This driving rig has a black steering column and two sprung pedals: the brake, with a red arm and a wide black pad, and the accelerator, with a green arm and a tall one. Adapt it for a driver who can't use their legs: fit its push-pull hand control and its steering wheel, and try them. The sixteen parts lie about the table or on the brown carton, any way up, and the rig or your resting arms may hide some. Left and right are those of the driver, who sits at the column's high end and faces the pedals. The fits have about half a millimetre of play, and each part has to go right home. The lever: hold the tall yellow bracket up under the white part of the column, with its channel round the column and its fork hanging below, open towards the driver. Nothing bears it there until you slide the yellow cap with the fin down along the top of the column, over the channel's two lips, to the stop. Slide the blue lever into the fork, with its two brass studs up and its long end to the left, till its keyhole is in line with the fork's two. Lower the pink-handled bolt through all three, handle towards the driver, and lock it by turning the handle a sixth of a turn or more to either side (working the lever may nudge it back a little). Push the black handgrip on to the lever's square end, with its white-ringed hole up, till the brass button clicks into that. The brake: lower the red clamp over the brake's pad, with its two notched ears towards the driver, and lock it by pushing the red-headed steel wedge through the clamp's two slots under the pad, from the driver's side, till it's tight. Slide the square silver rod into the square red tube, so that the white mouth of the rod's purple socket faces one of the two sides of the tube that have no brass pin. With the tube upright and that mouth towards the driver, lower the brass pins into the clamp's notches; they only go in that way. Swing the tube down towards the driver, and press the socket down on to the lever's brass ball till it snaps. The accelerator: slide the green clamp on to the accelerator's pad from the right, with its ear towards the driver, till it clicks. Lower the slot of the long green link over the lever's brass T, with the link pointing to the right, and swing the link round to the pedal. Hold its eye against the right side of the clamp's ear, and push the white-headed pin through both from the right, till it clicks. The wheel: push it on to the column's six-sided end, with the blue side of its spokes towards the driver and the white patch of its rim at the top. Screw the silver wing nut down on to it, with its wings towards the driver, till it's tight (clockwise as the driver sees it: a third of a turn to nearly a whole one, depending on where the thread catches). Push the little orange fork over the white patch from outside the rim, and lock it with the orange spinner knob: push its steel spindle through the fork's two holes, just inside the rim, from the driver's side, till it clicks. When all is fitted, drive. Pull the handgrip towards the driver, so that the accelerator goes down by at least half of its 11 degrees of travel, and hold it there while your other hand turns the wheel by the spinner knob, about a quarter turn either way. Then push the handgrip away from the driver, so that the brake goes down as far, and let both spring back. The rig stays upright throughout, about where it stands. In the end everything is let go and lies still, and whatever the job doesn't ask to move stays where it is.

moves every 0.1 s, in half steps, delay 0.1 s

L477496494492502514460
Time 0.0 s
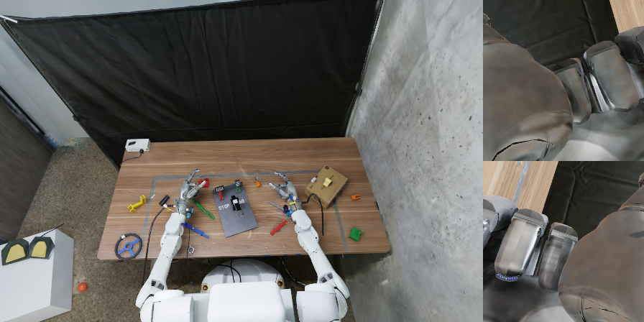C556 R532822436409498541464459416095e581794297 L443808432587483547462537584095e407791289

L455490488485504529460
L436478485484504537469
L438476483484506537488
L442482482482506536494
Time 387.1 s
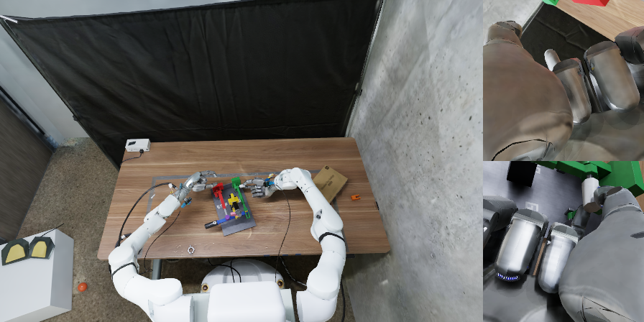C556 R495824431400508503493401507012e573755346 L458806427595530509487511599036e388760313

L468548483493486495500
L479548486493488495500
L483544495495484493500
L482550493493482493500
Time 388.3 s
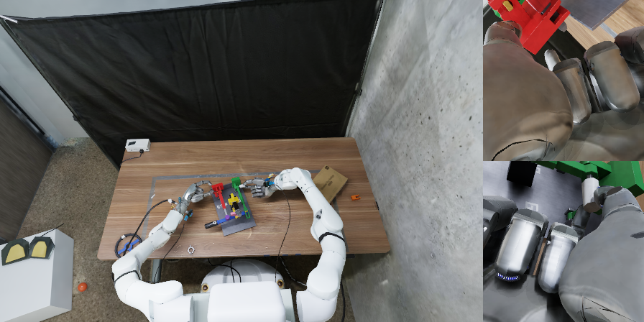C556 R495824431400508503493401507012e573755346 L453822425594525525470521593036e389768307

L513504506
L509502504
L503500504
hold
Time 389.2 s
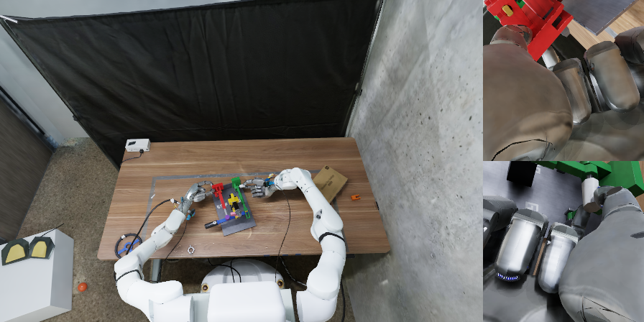C556 R495824431400508503493401507012e573755346 L455823426593525526469520593016e390769308

L500500500500500500487
L502500498500500500487
hold
hold
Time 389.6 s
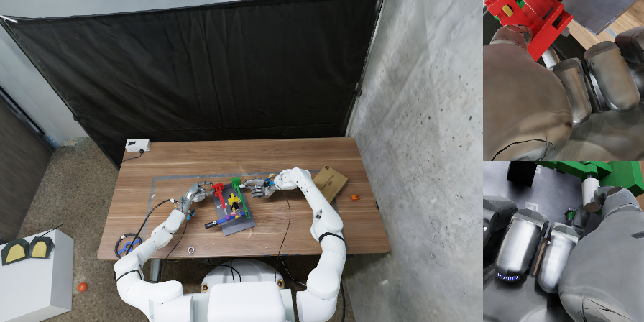C556 R495824431400508503493401507012e573755346 L455823426593525526469521593016e390769308

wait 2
R500500498496502501491
R498500498494500503491
R494502499
R491500498
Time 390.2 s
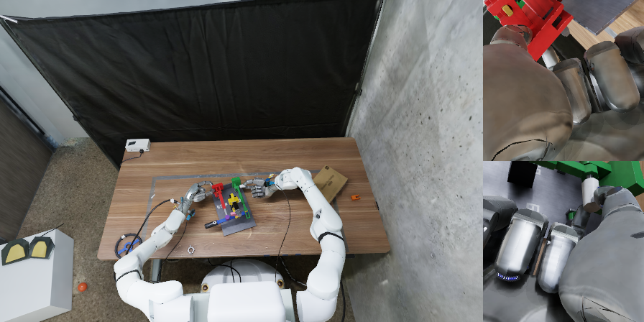C556 R495824430400506503494401509012e573755347 L455823426593525526469521593016e390769308

R491498498
R489498496
R489500496
R489500496
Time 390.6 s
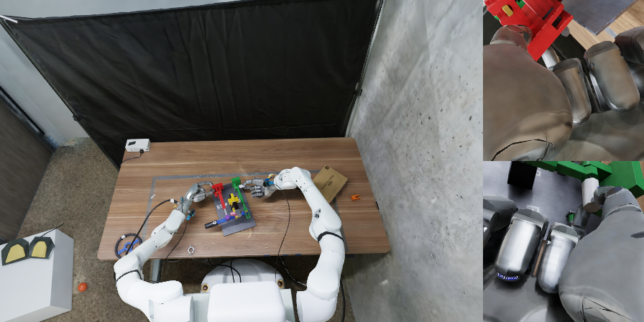C556 R494824430400507503494401509012e572755347 L455823426593525526469521593016e390769308

R489500496
R487498496
R487498494
R487498496
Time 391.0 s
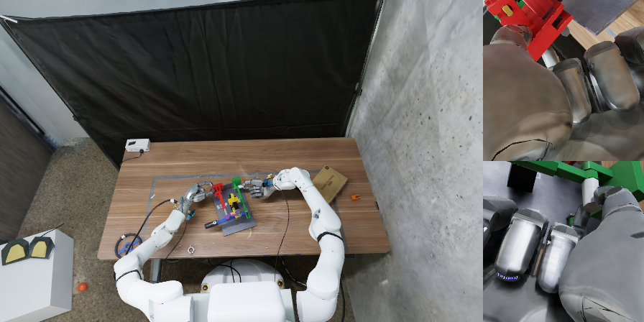C556 R493824430400507503493401509012e572755347 L455823426593525526469521593016e390769308

R489498496e504494501
R489498496e504492501
R491500496
R491498496
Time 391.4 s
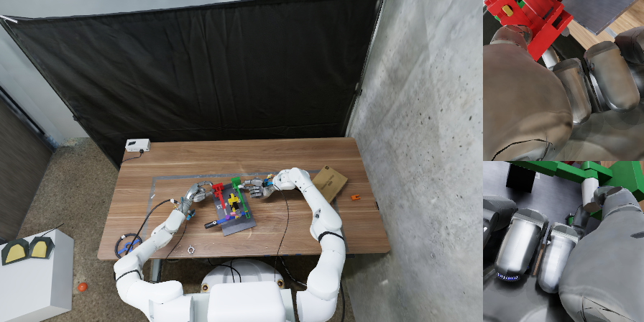C556 R493824430400507504494401509012e573754347 L455823426593525526469521593016e390769308

R491498496
R489498496
R489498496
R489498496
R493498497500500500522 L500500500500500500526
R498498498500500500522 L500500500500498500526
R496500499500500500515 L500500500500498500519
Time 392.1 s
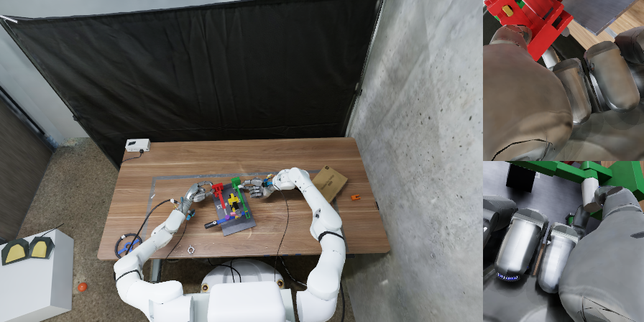C556 R492824430400507503493401509020e573754347 L455823426593525526469520593025e390769308

L494502503
R516502501 L488498500
R529500501 L479496498
R543500500 L473494497
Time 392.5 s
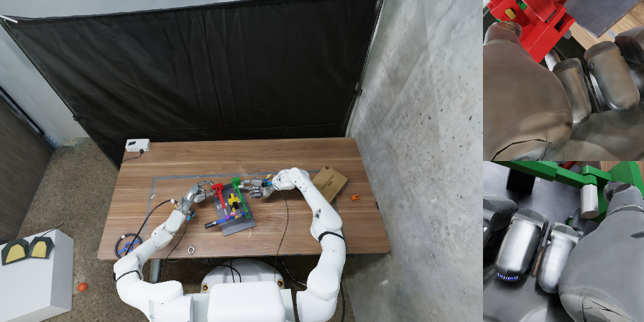C556 R493823430400507503494401509028e573754347 L455823425593525526469521593036e390768307

R543500500 L473494497
R535498500 L477494498
R524498500 L482494501
R512498500 L482492501
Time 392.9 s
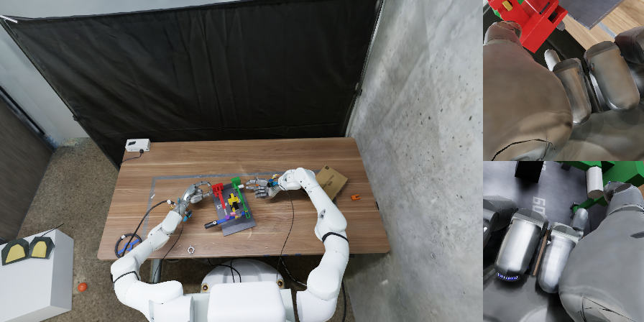C556 R500823429400507504494401509028e577754346 L451822424593525525469521593036e388767306

R506500501 L480492500
R504500501 L478492500
R504500501 L482494499
R504502501 L482494499
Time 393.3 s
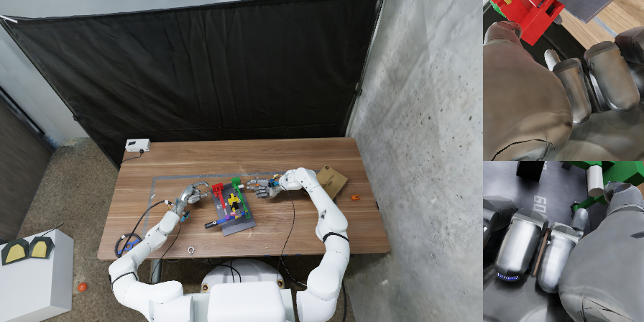C556 R500823429400507503494401509028e577753346 L448821423593525526469521593036e387766305

R504502501 L482492499
R504502501e507490503 L486494503
Re507490503 L492494503
L495496505
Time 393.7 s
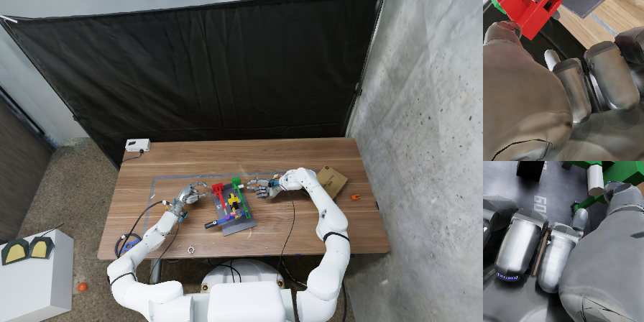C556 R501823429400507504493401509028e578753346 L446821423593525526469521593036e386766304

L495496505
L495498505
L493498505
L494498503
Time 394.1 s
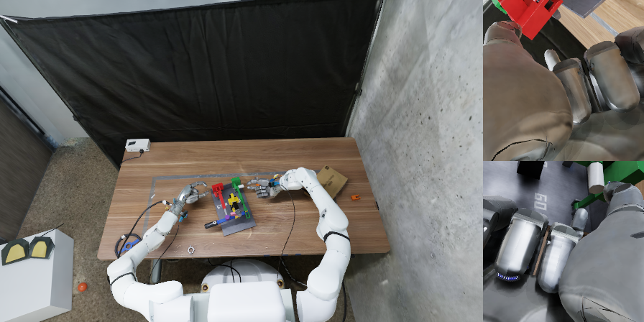C556 R501823429400507504493401509028e578752346 L446821423593525526469521593036e386766304

L496498503
hold
hold
hold
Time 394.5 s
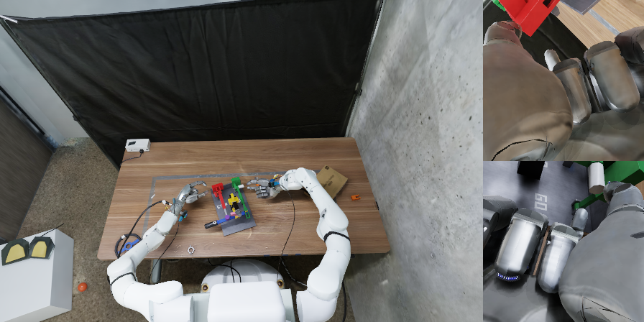C556 R501823429400507504493401509028e579752345 L446820423593525526468521593036e385765304

hold
R506498501508500499500 L486478488498502502500
R513498502517500495500 L469454477494502503500
R516504499519500494500 L458436473492502503500
R509506494511498496500 L474452482
R507504495511498496500 L478454482496502503500
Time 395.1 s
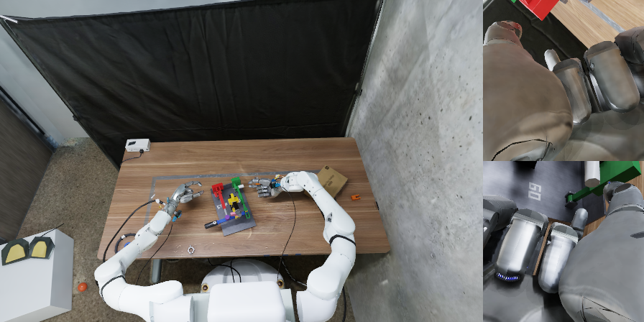C556 R503823430401509505491400499028e585753342 L440813419593527525469524592036e379757299

R512502498517498493500 L473450474492502503500
R516504497521498492500 L462436472493502505500
R509504496513498496500 L474452482
R507504495511500496500 L476454480497502505500
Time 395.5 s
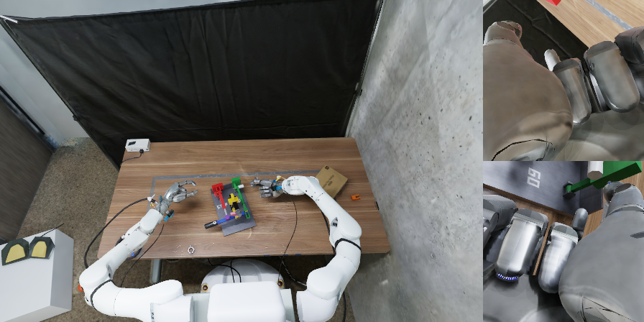C556 R506823430401513505487402487028e590755338 L434804415593530522469527591036e374747293

R512502498517500495500 L469452473493502505500
R516504497519498492500 L458438471493502505500
R509506496511498496500 L472454481
R508504497513500496500 L469466475495498505500
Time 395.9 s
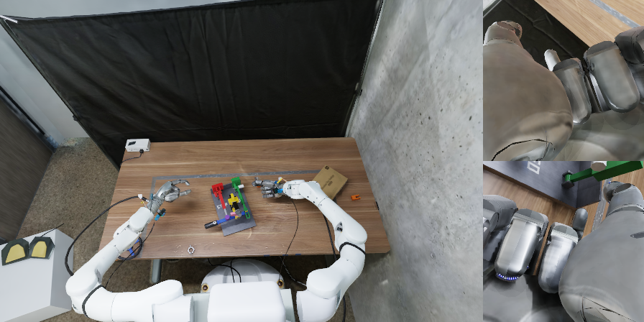C556 R508823431401516506483404476028e594756334 L428794411592534520470530590036e371738286

R512504498517500495500 L462474460489498508500
R516504497519498492500 L446464449488498510500e503494414
R509504496511498496500 L449462454489498508500e504502420
R508504497511500496500 L431454446486494511500e503510406
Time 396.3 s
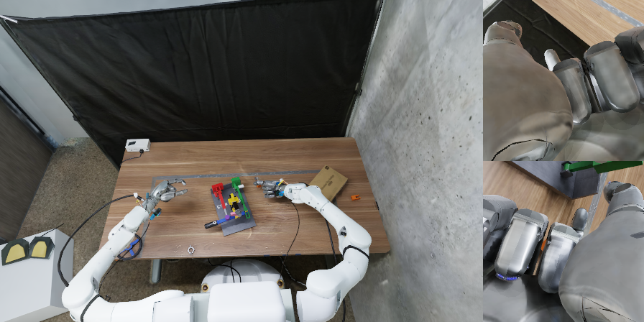C556 R510822431402519508480408466028e598757331 L425790408591536519469531590036e371739280

R512504498517500495500 L415448438484492515500e505524393
R516506497519498492500 L400440431485490517500e506528387
R511508494511498496500 L404444440488490514500e507528403
R503506493 L391458439489486516500e507526407
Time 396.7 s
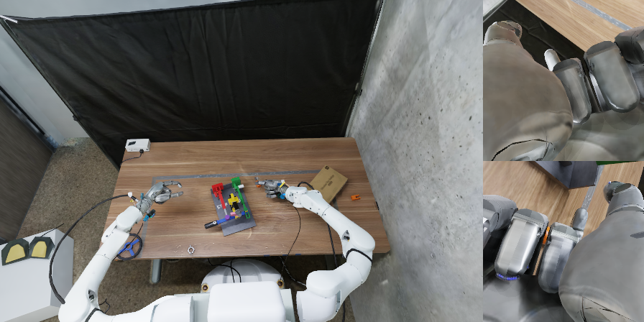C556 R513822431403521509477414455028e600757328 L420785402589542516468535588036e371742270

R499506496 L395474440489484516500
L419488448490486514500
L459496467494492509500
L460502469494492511500
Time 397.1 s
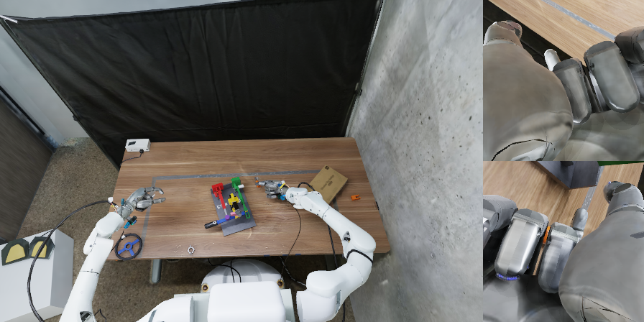C556 R513823431403521509477414454028e601758327 L403781392583553520457537582036e373745256

L452508460490490514500
L439508454491486516500
L459504467494492511500
L461504466494490511500
